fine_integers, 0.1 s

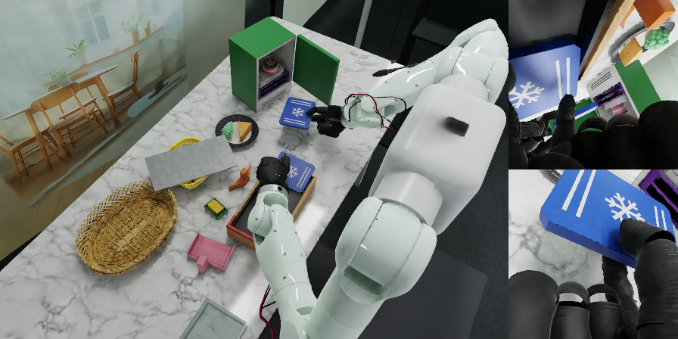R 380 -309 97, 100 -4 1, -1 3 100, 8, tips 12 -132 194, 5 -151 184, -9 -130 105, 7 -131 92, 23 -123 99. L 343 -62 73, 14 -42 -90, 60 -69 42, 57, tips -43 109 208, -43 184 193, -21 130 100, -12 126 86, 11 123 92. Camera 24 545 1079, 32 -48 -82, -83 -55 0
37974,-30932,9735,11989,11900,11572,773,1161,-13207,19422,534,-15114,18438,-950,-13023,10544,682,-13120,9248,2334,-12316,9907,34304,-6169,7307,25281,8892,-135,5725,-4316,10901,20817,-4316,18358,19289,-2074,12951,9984,-1175,12574,8559,1076,12261,9195

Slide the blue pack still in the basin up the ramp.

39425,-32409,9346,12798,10421,10493,0,1147,-13228,19420,533,-15124,18445,-952,-13026,10541,681,-13121,9248,2333,-12316,9906,34286,-5407,7394,25387,8955,-124,5889,-4297,10871,20820,-4282,18318,19289,-2074,12951,9984,-1175,12574,8559,1075,12262,9193
